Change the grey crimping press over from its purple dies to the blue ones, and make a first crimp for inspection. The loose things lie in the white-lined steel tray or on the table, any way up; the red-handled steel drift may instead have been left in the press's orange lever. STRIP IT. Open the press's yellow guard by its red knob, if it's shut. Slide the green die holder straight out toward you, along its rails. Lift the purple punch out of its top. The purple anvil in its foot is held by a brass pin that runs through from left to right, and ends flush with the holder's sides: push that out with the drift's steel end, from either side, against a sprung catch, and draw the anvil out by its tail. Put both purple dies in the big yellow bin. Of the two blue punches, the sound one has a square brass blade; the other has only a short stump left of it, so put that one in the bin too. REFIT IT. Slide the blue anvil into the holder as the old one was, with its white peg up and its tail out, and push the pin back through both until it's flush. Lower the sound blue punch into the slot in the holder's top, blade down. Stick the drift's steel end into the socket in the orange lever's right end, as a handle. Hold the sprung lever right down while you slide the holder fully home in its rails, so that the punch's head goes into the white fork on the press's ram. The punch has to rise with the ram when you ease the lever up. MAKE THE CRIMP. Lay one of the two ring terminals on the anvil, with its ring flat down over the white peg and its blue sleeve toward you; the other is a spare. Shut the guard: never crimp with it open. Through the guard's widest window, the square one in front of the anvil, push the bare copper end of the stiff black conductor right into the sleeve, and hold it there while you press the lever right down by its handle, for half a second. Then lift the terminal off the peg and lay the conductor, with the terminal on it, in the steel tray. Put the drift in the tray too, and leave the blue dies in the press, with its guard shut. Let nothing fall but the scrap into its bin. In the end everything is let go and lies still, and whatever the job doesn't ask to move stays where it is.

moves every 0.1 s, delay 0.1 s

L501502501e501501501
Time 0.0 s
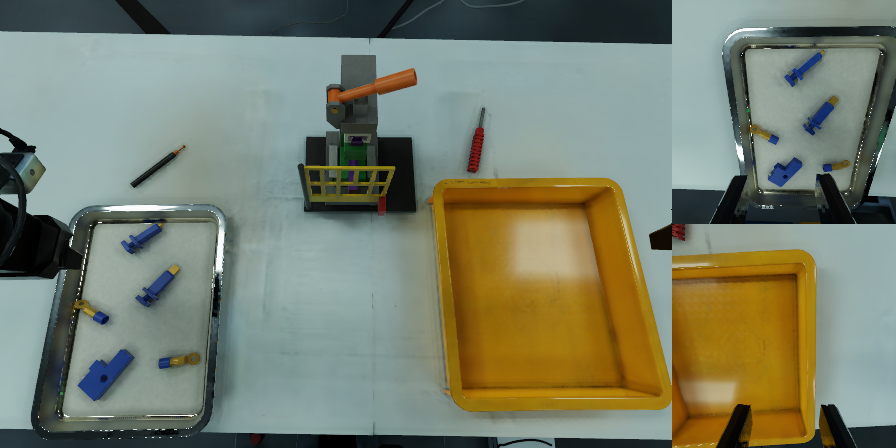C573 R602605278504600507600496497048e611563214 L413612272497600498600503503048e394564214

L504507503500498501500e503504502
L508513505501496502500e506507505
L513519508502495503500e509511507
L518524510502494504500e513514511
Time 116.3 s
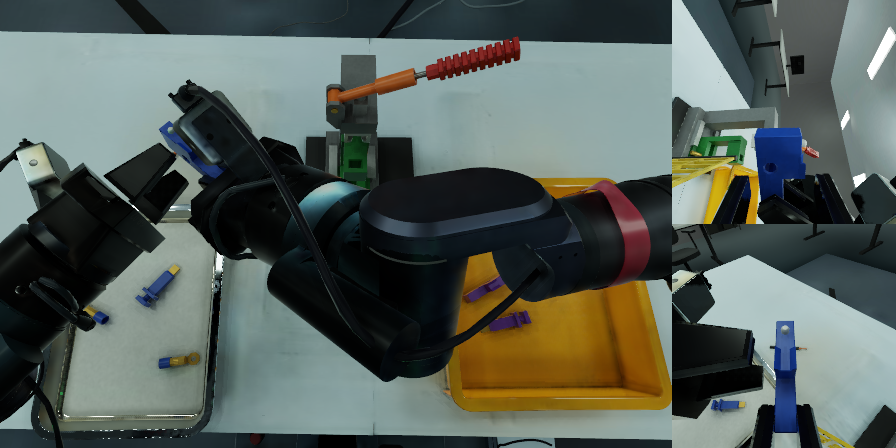C573 R467591291429550550562510578014e576561268 L458586292562510578513401502047e401560185

L497500497
L497500498
L498500498
L498500498
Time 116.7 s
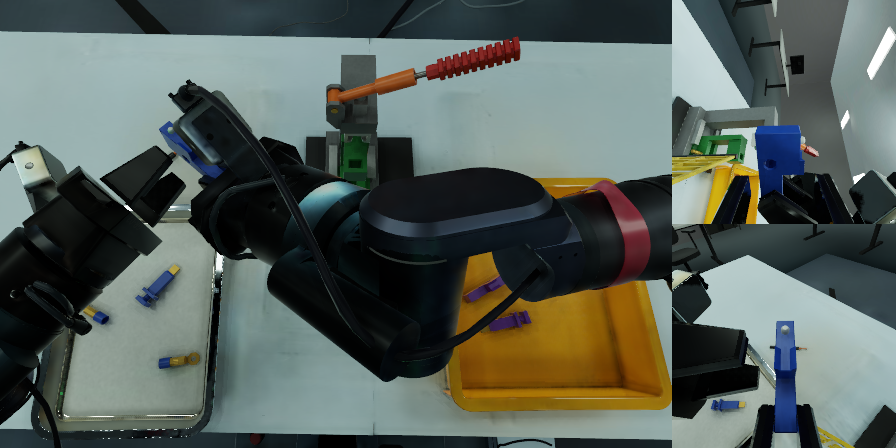C573 R467591291429550550562510578014e576561268 L458586291562510578513401502047e401560184

L497500497
L498500498
hold
hold
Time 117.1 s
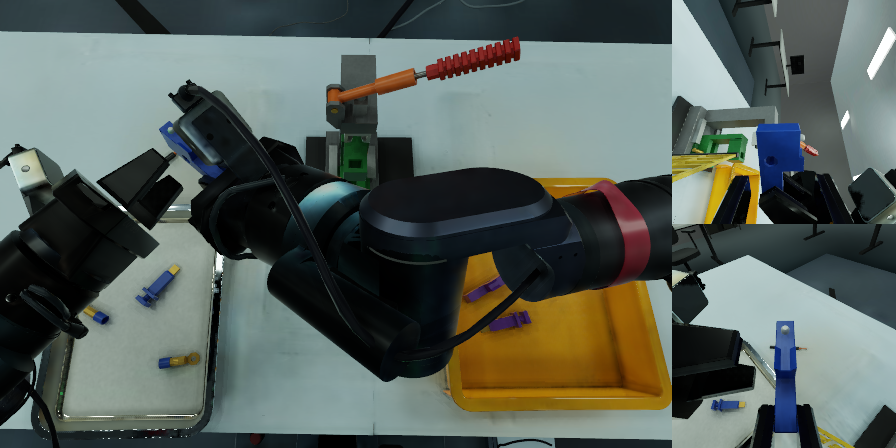C573 R467591291429550550562510578014e576561268 L457586291562510578513401502047e402559183

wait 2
R501503498500501500490e499504497
R505512494500505499490e497513490
R508520487500509498490e493525480
R510524479499512497490e490533470
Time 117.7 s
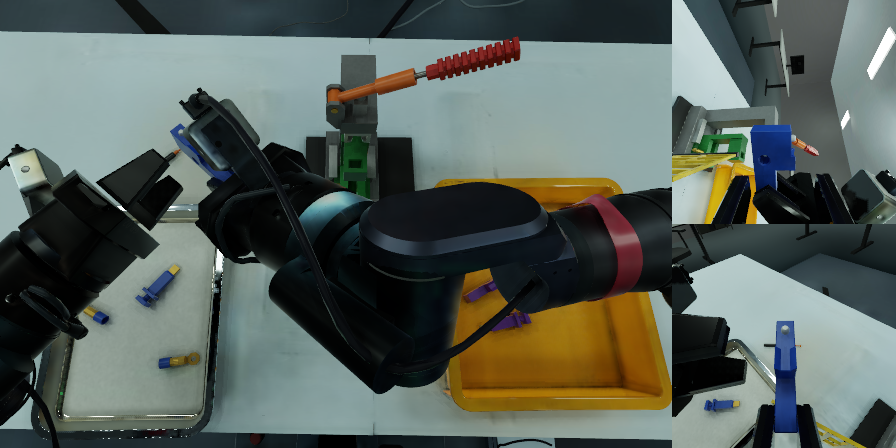C573 R470594291433551555567508574014e575564265 L457586291562510578513401503047e402559183

R513523476499515498490e488535463
R515518475499517499490e487533460
R515512476499516499490e488528461
R512506479498514500490e489520467
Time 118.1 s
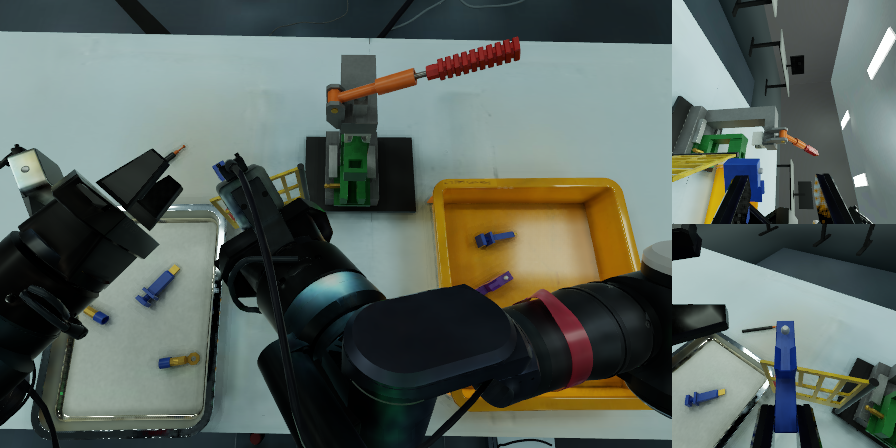C573 R476602283450553568582505557014e571577251 L457586291562510578513401503047e402559183

R507503486498509501490e493512479
R501500493499503501490e497505491
R499499498
R498498499
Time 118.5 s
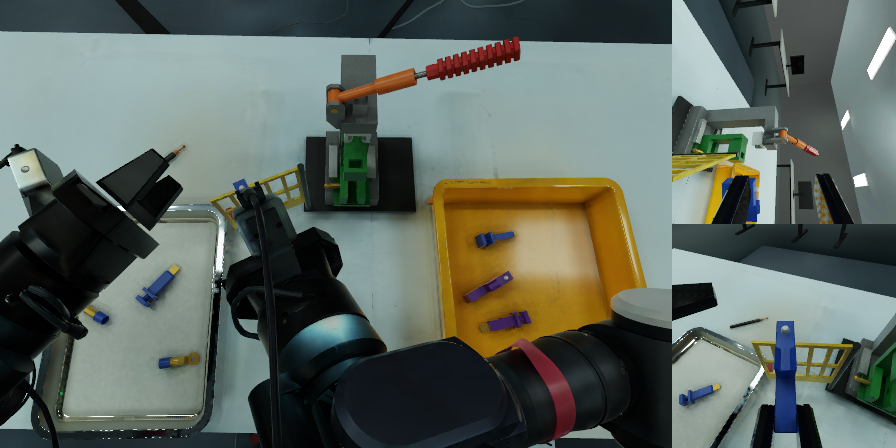C573 R479604279457554572588506547014e569581243 L457586291562510578513401503047e402559183

R498498499
R498498499
R499498499
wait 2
R503506501500502500490e500501498
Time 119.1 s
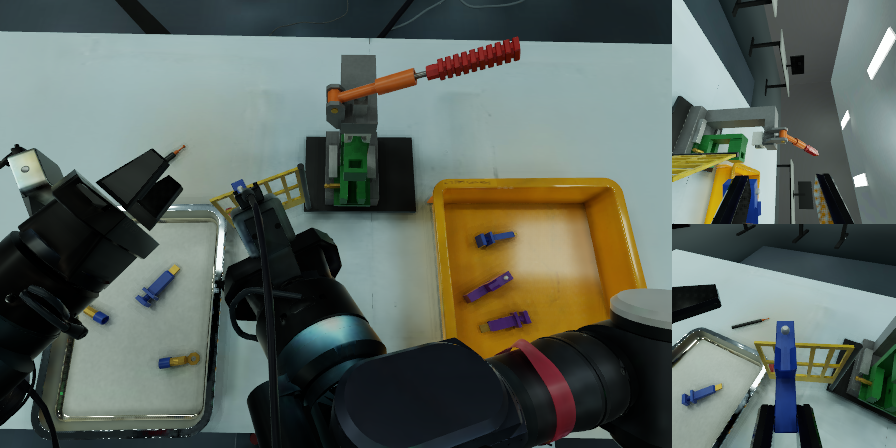C573 R479604278457554572588507548014e569582243 L457586291562510578513401503047e402559183

R511522505498508499490e499502496
R522542509496515497490e498504492
R532554510497520495490e497505489
R540558508498523495490e497505488
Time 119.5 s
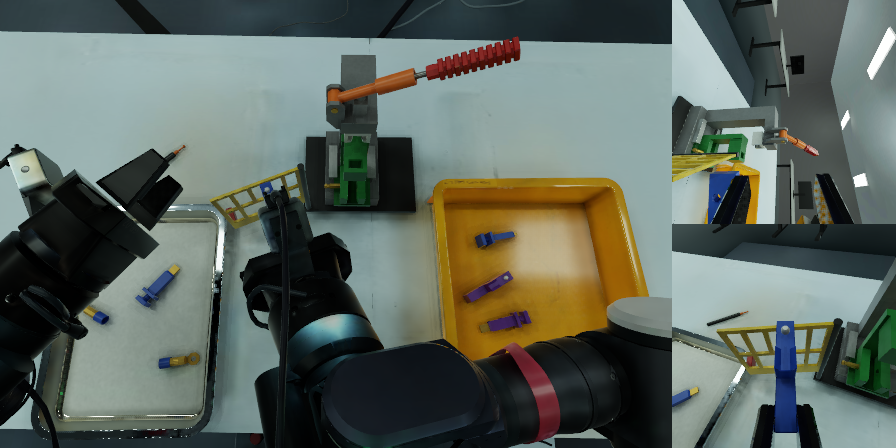C573 R485615281469557576594506533014e568582241 L457586291562510578513401503047e402559183

R544555505500522496490e497505488
R543546503502519496490e498504488
R536535501503514496490e498504490
R522520500502509498490e498502494
